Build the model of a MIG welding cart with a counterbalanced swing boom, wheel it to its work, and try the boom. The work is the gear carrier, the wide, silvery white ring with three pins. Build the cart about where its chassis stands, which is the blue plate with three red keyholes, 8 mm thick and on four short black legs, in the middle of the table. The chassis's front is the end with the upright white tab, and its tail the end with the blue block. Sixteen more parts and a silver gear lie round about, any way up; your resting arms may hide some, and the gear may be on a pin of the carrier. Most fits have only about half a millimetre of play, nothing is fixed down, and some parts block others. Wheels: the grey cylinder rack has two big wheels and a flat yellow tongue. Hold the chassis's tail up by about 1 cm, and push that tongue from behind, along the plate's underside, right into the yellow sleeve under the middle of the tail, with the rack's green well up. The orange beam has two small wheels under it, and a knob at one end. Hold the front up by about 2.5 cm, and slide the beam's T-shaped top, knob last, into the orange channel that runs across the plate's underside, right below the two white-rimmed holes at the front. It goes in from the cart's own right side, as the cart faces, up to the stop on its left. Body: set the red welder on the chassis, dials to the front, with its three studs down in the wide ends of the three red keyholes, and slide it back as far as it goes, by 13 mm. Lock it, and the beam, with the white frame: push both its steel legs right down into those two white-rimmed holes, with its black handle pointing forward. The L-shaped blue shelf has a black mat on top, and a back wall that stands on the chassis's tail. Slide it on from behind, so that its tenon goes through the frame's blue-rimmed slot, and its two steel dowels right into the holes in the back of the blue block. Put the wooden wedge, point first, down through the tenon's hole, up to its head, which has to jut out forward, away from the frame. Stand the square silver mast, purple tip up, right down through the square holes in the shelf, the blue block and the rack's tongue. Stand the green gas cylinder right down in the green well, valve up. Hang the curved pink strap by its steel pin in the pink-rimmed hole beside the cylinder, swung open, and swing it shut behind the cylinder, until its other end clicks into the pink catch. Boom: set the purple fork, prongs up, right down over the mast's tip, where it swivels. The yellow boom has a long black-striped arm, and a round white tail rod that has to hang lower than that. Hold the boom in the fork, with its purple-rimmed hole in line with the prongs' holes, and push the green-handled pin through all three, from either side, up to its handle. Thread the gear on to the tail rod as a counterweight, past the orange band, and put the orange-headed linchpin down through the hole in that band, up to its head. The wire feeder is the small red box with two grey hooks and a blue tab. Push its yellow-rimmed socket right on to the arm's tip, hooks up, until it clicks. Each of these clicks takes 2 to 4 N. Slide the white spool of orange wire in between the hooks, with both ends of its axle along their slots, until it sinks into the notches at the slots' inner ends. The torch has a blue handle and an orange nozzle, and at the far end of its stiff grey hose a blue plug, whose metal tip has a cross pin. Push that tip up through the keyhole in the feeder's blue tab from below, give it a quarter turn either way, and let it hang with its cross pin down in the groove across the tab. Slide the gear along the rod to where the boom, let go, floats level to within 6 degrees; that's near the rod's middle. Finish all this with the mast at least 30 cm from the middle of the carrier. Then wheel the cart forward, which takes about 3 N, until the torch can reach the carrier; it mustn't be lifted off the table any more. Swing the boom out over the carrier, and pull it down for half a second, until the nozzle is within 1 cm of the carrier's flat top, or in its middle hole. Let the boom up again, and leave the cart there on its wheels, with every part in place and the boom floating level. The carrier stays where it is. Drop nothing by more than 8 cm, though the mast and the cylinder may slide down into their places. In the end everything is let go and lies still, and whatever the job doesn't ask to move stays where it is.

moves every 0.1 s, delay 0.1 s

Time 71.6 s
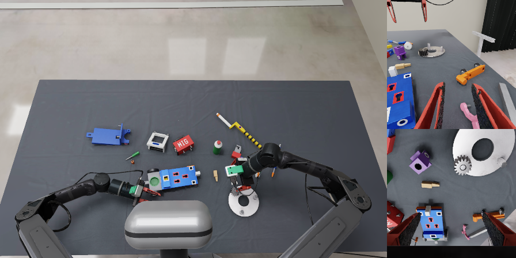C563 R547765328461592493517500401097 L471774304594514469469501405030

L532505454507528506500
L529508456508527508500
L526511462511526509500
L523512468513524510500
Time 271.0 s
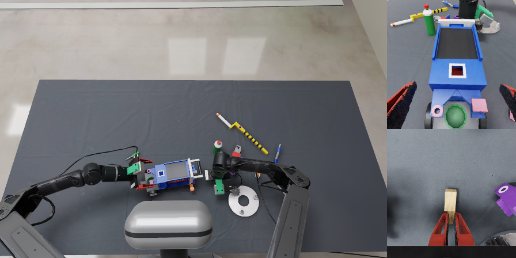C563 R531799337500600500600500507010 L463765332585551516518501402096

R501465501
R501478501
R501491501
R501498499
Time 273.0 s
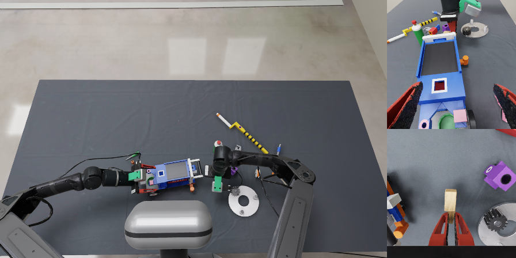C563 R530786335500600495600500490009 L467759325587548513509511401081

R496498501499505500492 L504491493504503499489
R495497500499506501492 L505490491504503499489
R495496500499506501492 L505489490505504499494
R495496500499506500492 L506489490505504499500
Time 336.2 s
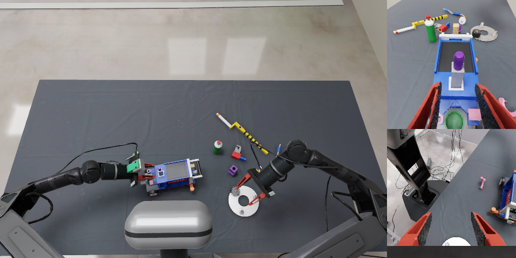C563 R545726301440568457447506584062 L465757332586549516519500402038

R500497500
R500497500
R501496500
R501496500
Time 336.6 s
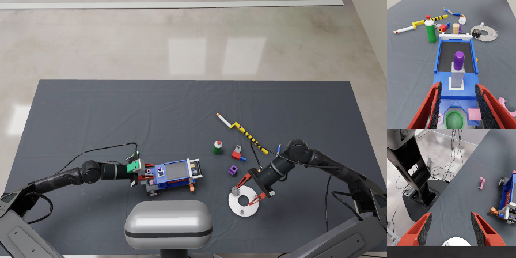C563 R545725301440567457447506584062 L464757332586549516519500402038

R500496500
R500497501
R500497501
R500497501
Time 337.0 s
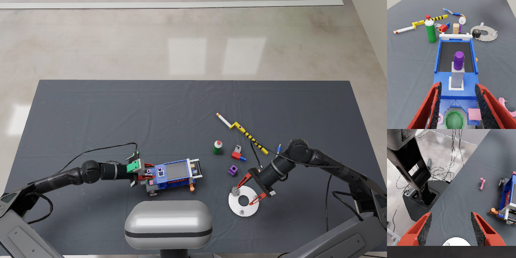C563 R545724301440568457447506584062 L464757332586549516519500402038

R500497501
R500498501
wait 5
R500500502
R499501509
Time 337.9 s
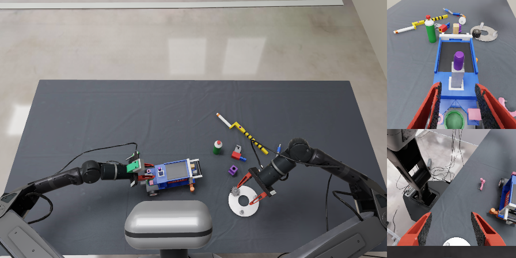C563 R545723301440567457447506584062 L464757332586549516519500402038

R499502518501501501500
R498505527501502502500
R497508535501502502500
R496512542501503501500
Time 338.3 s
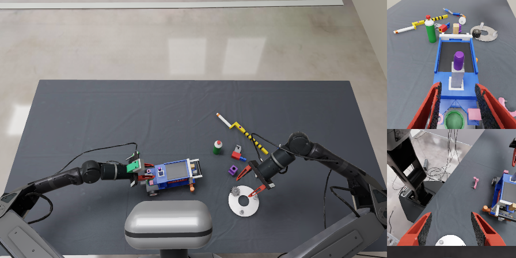C563 R545723309437567460449504586062 L464757332586549516519500402038

R495515547501503501500
R495518550501503501500
R495522553501503501500
R494526554501503501500
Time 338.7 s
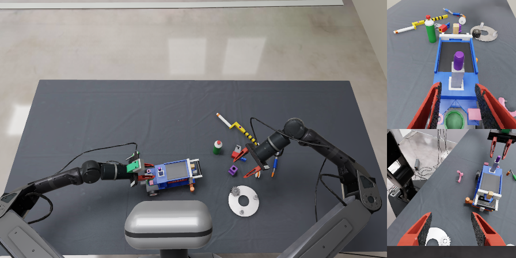C563 R544728328434566464453501588062 L464757332586549516519500402038

R493530553501504500500
R492534551501504500500
R492537548501504500500
R493539544500504499500
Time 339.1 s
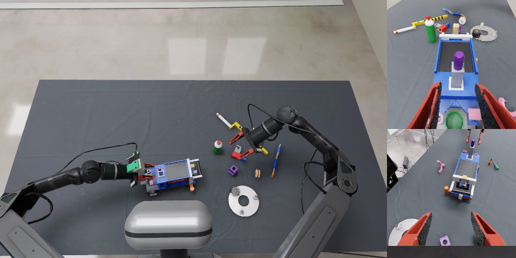C563 R543739350431566470459499591062 L464757332586549516519500402038

R493541539500504498500
R492541534500503498500
R492542528500503498500
R492541523500503498500
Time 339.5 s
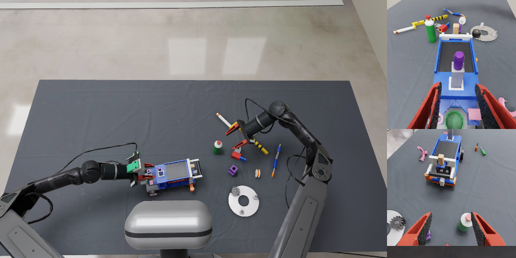C563 R541754365431568474464498593062 L464757332586549516519500402038

R493539518500502498500
R493536514500502497500
R493532509500502497500
R494528505
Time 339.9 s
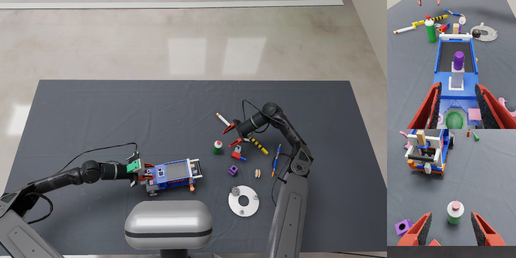C563 R540768372432570478468499595062 L464757332586549516519500402038

R497523504500501498500
R497518502
R497511500
R499506499
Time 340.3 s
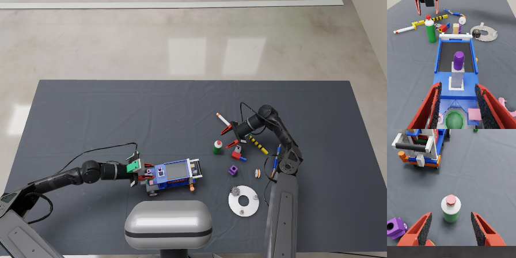C563 R539775374433571479469499595062 L464757332586549516519500402038

R501504499
R502503499
R501503499
R500503499
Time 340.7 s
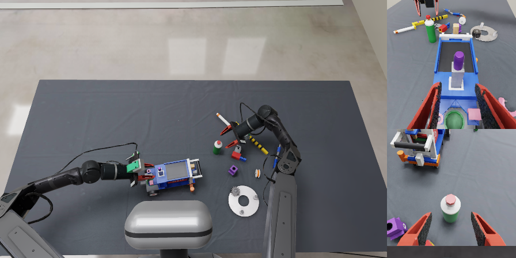C563 R538775374433571479469500595062 L464757332586549516519500402038

R500503499
R500502499
hold
hold
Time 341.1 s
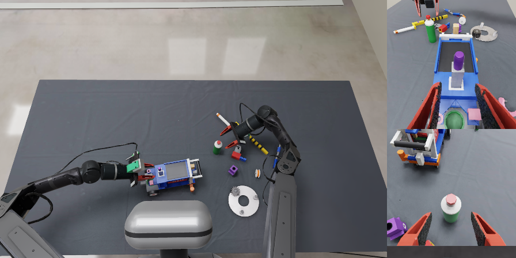C563 R538776374433571479469500595062 L464757332586549516519500402038

hold
R497505499
R493509497
R490512496
R492509496
R492509497
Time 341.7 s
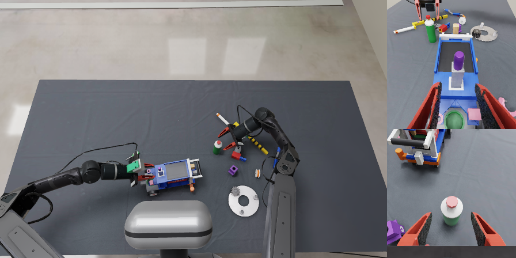C563 R536779373433571478469500595062 L464757332586549516519500402038

R490509497
R489511497
R490509497
R491506497
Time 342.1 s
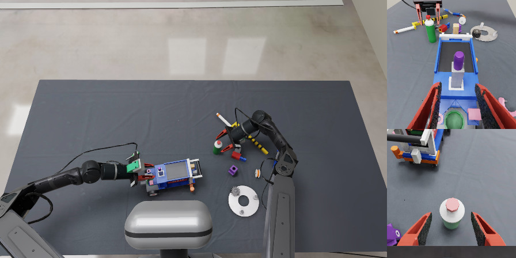C563 R534783372433571479469500595062 L464757332586549516519500402038

R493504498
R496502499
R498500499
R498500500500500500460
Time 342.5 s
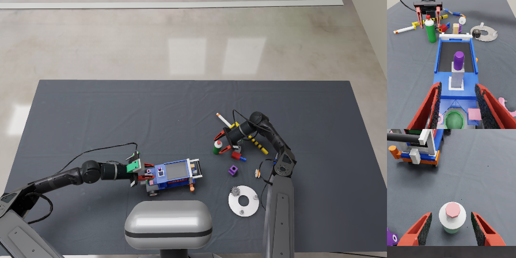C563 R532785371433571478469500595062 L464757332586549516519500402038

R499500500500500500460
R499499501500500500460
R499499500500500500466
R499500501500500500466
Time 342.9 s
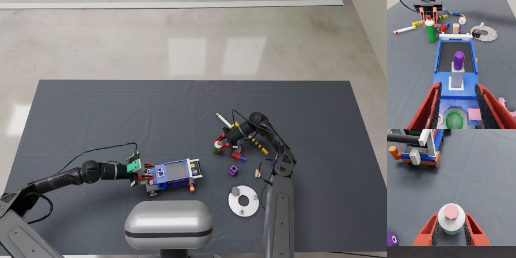C563 R531785371433571478469500595036 L464757332586549516519500402038

R500500500500500500465
R499495500
R500491500
R500481500
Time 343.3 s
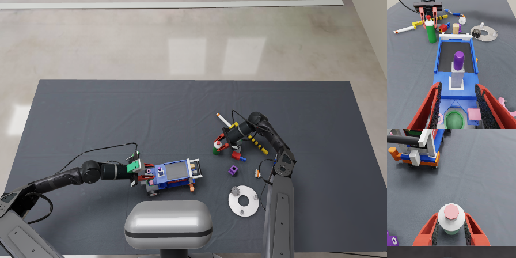C563 R531785371434571477468500595036 L464757332586549516519500402038

R503471503
R504463504
R504462504
R503475502
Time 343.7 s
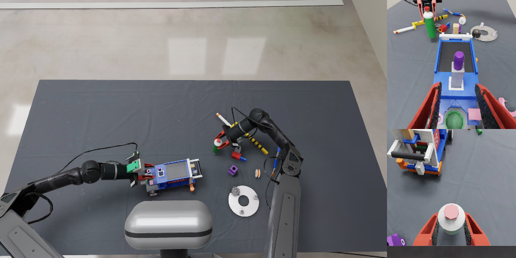C563 R530775371434571477468501595036 L464757332586549516519500402038

R502488502
R501497501
R501498501
R500498500
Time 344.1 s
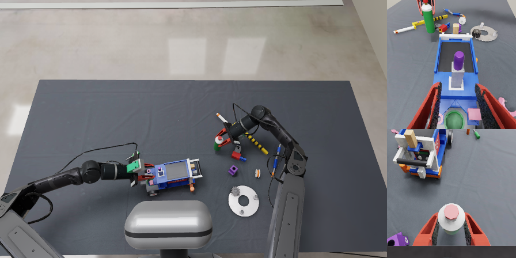C563 R531771371434572478468500595036 L464757332586549516519500402038

R500497501
R500498500
R500498500
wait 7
L500500500500500500523
L500500500501500500523
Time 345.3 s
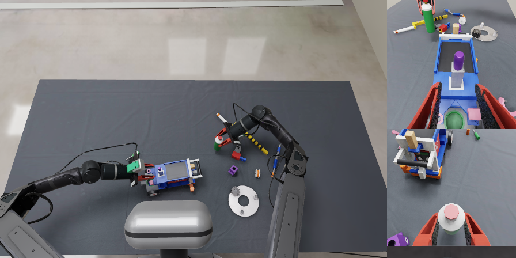C563 R531771371434571478468500595036 L464757332586549516519500402043

L500500500501500500513
hold
hold
hold
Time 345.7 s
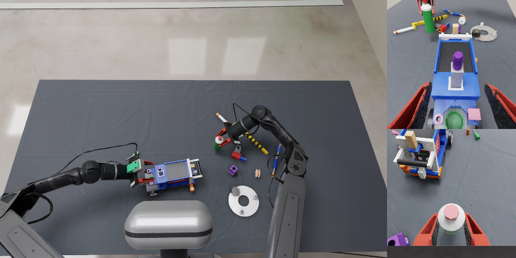C563 R531771371434571478468500595036 L464757332585549516518501402061

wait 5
R486494501502497501490
R453479501507487503490
R413461497512476506490
R384449489515469507490
R388451480514469507490
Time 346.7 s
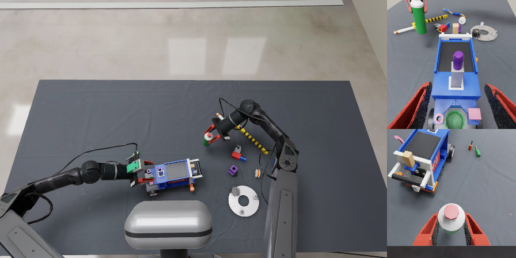C563 R512761371435571474452488587036 L464757332585549517518501402061

R423466481510478505490
R465486489504491502490
R494499498
R504503502
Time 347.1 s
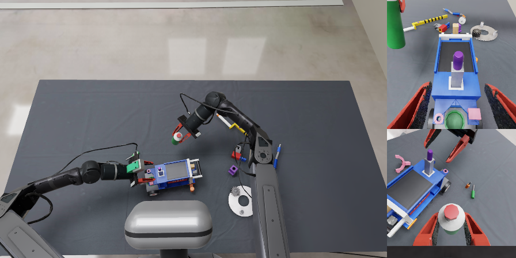C563 R486749365438570465433475570036 L464757332585549517518501402061

R502503501
R501502500
R501503500
R501502500
hold
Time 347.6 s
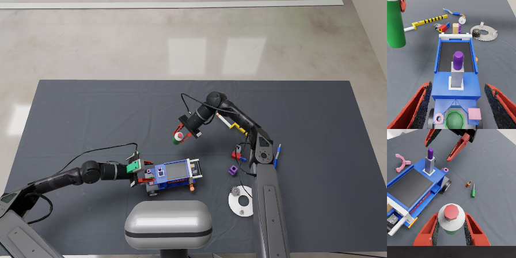C563 R487750365438570465433475570036 L464757332585549517518501402061

hold
hold
L498501502
L493503508500501502500
L486505515500501505500
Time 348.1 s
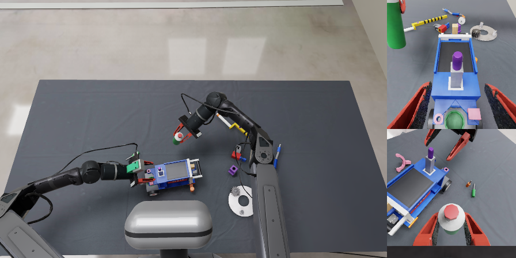C563 R487750365438571465433475570036 L464758331586549516517501402061

L480504523500501506500
L478500527501502505500
L476496528501503503500
L478490527501504501500
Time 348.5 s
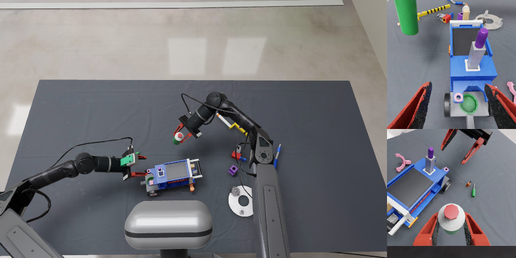C563 R487750365438571465433475570036 L455759339582555514514503401061

L479485526502504500500
L482481524503504498500
L486480520503504497500
L490482516502503497500
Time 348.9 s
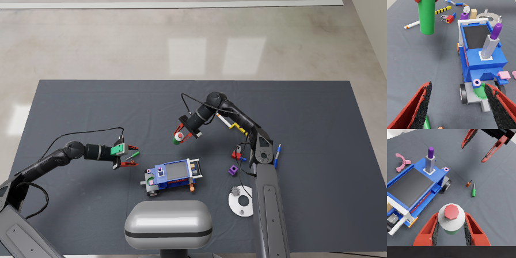C563 R487750365438571465433475570036 L446754347584554510508506401061

L496488511502502497500
L500494506
L502498501
L502499500
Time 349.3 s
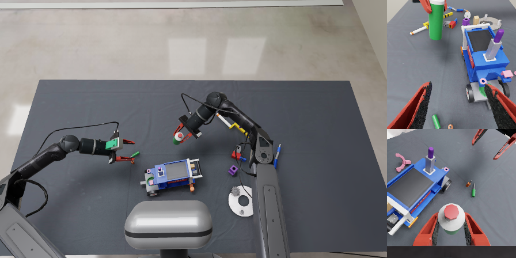C563 R487750365438571465433475570036 L444750351585551510507508401061

L502499500
L503499500
L503499500
L502499500
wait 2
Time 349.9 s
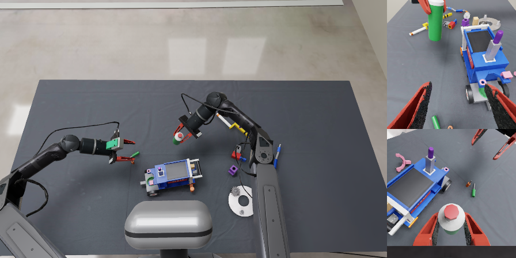C563 R487750365438571465433475570036 L444750351585551509506508400061

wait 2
L507502505
L525506517502503498500
L551510530505506495500
L575513534506508493500
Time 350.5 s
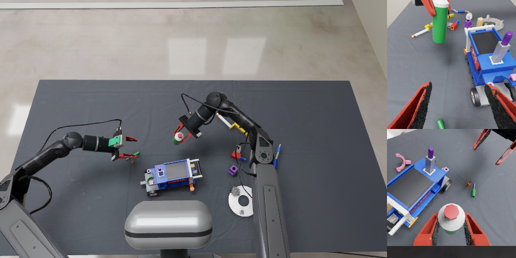C563 R487750365438571465433475570036 L448751356586550510505511401061

L589516528506509493500
L584514520505508494500
L562510509502506496500
L532505502500503498500
